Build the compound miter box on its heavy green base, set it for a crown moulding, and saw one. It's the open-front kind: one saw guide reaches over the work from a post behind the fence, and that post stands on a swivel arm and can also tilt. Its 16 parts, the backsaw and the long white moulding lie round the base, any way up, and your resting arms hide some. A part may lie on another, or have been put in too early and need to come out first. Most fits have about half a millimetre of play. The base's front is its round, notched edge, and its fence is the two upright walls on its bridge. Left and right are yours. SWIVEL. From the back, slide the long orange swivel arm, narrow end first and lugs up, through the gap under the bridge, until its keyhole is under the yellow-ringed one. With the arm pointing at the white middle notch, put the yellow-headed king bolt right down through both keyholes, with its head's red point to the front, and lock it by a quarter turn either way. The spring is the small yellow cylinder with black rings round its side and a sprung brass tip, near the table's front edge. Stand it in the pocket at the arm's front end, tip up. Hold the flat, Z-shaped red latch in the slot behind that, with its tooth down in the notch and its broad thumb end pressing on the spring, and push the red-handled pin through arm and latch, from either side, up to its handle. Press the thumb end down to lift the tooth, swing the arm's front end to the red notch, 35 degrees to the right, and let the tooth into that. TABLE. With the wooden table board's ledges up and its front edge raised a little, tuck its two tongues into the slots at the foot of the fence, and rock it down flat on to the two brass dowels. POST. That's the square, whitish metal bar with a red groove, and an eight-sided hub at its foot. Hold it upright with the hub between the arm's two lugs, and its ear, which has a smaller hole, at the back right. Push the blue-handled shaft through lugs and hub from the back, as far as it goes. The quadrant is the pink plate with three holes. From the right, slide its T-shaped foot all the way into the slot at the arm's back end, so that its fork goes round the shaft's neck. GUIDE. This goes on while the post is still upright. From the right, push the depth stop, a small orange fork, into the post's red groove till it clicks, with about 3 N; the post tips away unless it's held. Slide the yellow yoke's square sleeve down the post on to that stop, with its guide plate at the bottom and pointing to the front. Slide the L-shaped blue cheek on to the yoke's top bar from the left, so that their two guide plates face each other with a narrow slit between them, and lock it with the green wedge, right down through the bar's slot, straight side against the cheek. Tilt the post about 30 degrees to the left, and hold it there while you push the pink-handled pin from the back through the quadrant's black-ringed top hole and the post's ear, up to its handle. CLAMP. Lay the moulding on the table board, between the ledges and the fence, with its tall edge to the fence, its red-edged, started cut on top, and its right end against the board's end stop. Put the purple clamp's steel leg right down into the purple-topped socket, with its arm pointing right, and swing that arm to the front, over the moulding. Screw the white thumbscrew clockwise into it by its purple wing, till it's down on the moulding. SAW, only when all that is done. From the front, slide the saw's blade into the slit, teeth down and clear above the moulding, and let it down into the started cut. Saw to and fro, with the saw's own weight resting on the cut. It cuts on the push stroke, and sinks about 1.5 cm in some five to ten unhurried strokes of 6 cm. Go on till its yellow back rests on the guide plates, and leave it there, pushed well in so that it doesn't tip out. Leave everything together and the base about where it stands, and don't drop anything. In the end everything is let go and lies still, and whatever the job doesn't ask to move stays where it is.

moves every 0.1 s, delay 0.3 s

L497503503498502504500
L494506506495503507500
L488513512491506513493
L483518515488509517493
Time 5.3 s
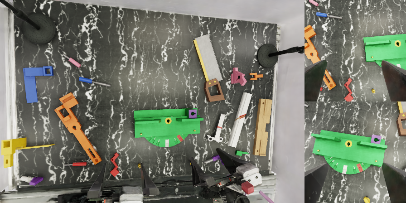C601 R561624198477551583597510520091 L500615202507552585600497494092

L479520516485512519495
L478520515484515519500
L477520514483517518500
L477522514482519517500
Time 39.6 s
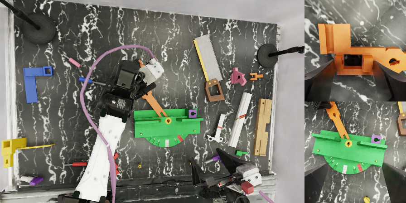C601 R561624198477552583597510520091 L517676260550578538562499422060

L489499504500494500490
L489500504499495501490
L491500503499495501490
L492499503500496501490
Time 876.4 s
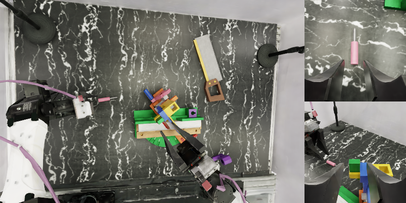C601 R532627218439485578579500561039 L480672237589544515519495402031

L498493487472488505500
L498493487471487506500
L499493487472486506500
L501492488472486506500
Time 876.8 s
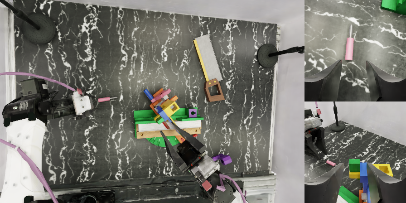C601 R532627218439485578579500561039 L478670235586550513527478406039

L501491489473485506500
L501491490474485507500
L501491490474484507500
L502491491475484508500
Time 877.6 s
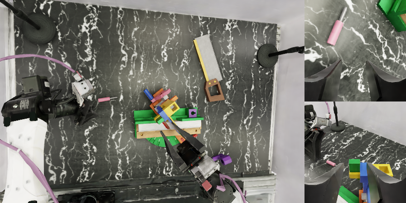C601 R532627218439485578579500561039 L478670230576565506554443438039

L502490495478480509500
L502491496479480510500
L502491497479479510500
L502491498480479510500
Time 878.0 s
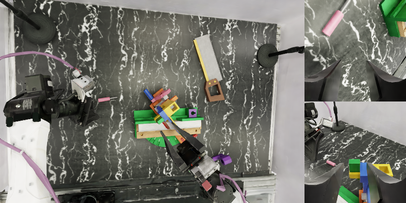C601 R532627218439485578579500561039 L478669228570572503567437461039

L503491499481478511500
L503491500482478511500
L503491500482477511500
L503491501483477511500
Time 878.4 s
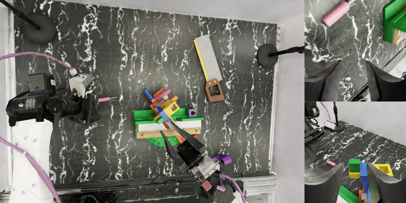C601 R532627218439485578579500561039 L478668227562578500578438488039

L502491502484476512500
L502492503485476512500
L502492504485475512500
L502493505486475512500
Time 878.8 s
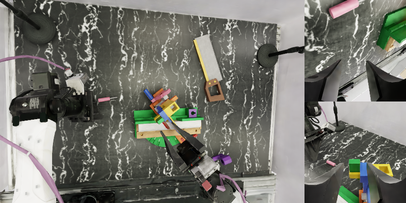C601 R532627218439485578579500561039 L479668227555584498583446514039

L502493506487474512500
L502494506488474513500
L502494506488474513500
L501494508490473513500
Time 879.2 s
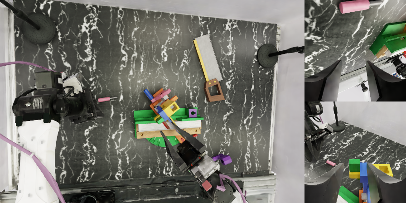C601 R532627218439485578579500561039 L479668228546589497582459540039

L500495509491473513500
L499496509491472513500
L499496510492472513500
L499497512493472513500
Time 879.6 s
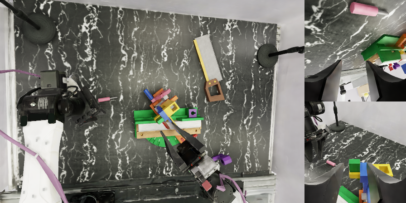C601 R532627218439485578579500561039 L479668228537593496573473562039

L499497513494472514500
L498497514495471514500
L497497514496471514500
L496498514497470513500
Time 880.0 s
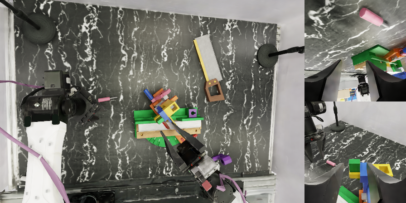C601 R532627218439485578579500561039 L479669230529596495558487581039

L495498515498470514500
L494499517499470514500
L494500517500470514500
L493501519501470513500
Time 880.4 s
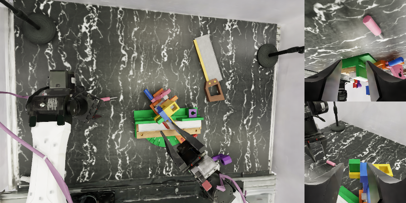C601 R532627218439485578579500561039 L479669232520598495536498593039

L492502520502470514500
L491503519503472513500
L491504518503475512500
L492503515504480510500
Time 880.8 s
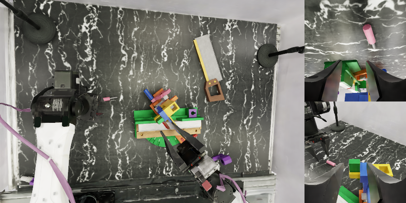C601 R532627218439485578579500561039 L478670234511599495510504599039

L493505512504484509500
L493507510503487508500
L494509507503489507500
L495508506502492506500
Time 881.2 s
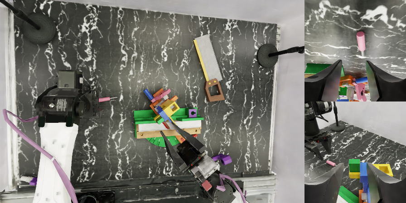C601 R532627218439485578579500561039 L476671237504600497490503599039

L495506504502495505500
L496503505502497504500
L497502504502498504500
L497502503502499504500
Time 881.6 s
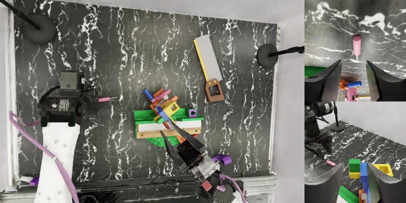C601 R532627218439485578579500561039 L475673238502600498482502598039

L497502503502499504500
L497502502502500503500
L498501501
L498500501
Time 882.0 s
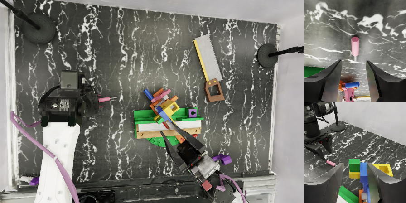C601 R532627218439485578579500561039 L475673238501600499481501598039

hold
hold
hold
hold
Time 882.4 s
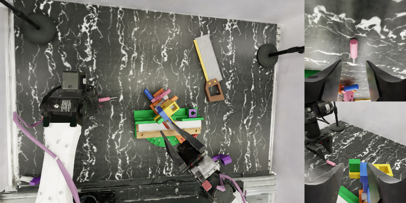C601 R532627218439485578579500561039 L474674239499600500481499598039

hold
L501508499500500500500
L501515499501500501500
L501515499
L501515502
L500512506
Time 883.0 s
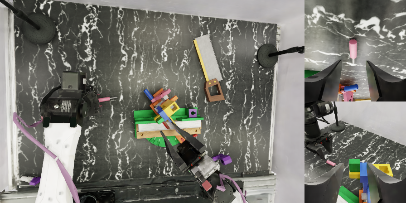C601 R532627218439485578579500561039 L474675238498600500481500598039

L500512506
L500510504
L500511503
L500512502
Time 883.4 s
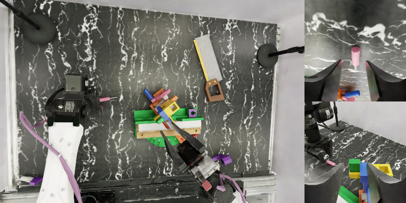C601 R532627218439485578579500561039 L475679238498600501481498598039

L500514501
L500516501
L500514501
L500512501
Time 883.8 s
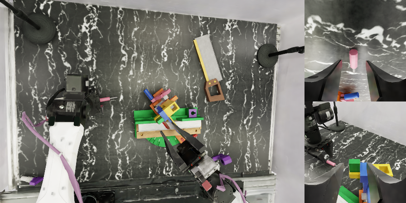C601 R532627218439485578579500561039 L475680239498600503481497598039

L500511500
L500511499
L500511498
L500510498
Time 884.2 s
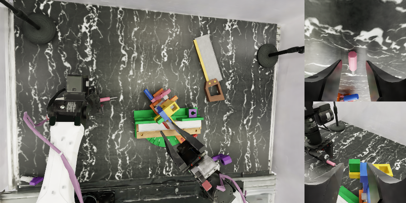C601 R532627218439485578579500561039 L475681239498600504481496598039

L500509498
L500505499
hold
hold
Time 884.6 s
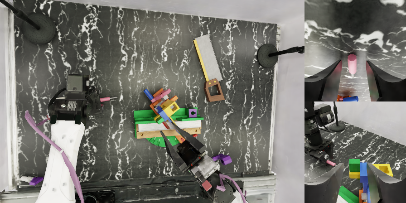C601 R532627218439485578579500561039 L474683239498600502481498598039

hold
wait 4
L500499500500499500460
L500499500500499500460
L500499500500500500473
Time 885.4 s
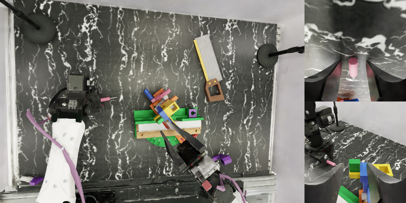C601 R532627218439485578579500561039 L474684239498600501481498598039

L500498500500500500487
L500498500500500500487
L500499500500500500487
hold
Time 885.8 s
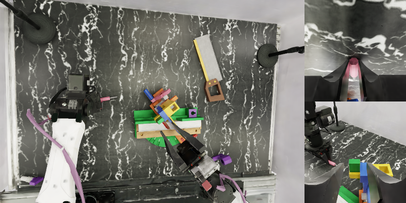C601 R532627218439485578579500561039 L474684239498600501480498598014

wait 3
R501501498499500498508 L504488504502503498490
R502501497498500497508 L508477509504505497490
R503508496496500495506 L517470518508511494490
R504513494495500493500 L526467525512516492490
R503514495495500493500 L533472526513521490490
R502517496495501493500 L536477525514523489490
R502513497496501494500 L537482526515524488490
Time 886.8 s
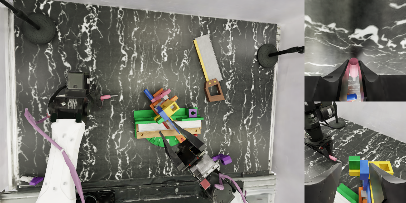C601 R532629218439489578579499561047 L477679243499600507485493599014

R501508497497501496500 L537486528517525488490
R501505497498501497500 L538490530518525489490
R501502498 L539490531519526489490
R501500498 L539489531521526489490
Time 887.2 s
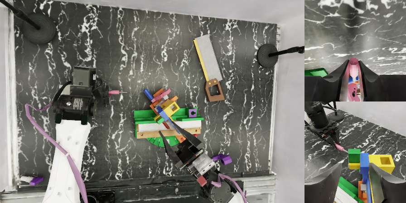C601 R532633218439495579579498561047 L486673249509598516503484599014

R501500498 L539488531522526489490
R501499498 L538488529522526490490
R501497498 L539488528523526491490
R501496499 L540488527523526491490
